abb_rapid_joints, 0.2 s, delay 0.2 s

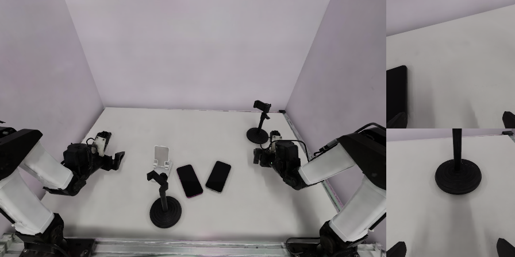R joints 19 96 23 44 17 12, 378 -318 65, 88 1 -47, -2 -100 -5, 94. L joints -5 95 13 61 7 10, 360 345 77, 91 -22 -36, -28 -95 -12, 94. Camera -171 3 672, 75 0 -66, 1 -100 2
T_ROB_R: MoveAbsJ [19.0,95.9,23.3,43.5,16.6,12.0], vmax, fine, tool0;
T_ROB_R: g_MoveTo 94.4;
T_ROB_L: MoveAbsJ [-4.9,94.8,13.4,60.6,7.4,9.9], vmax, fine, tool0;
T_ROB_L: g_MoveTo 94.4;

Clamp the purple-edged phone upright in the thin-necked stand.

T_ROB_R: MoveAbsJ [26.9,97.5,34.0,26.7,18.0,17.1], vmax, fine, tool0;
T_ROB_L: MoveAbsJ [-5.8,90.9,12.2,60.0,15.2,18.4], vmax, fine, tool0;
T_ROB_L: g_MoveTo 89.9;
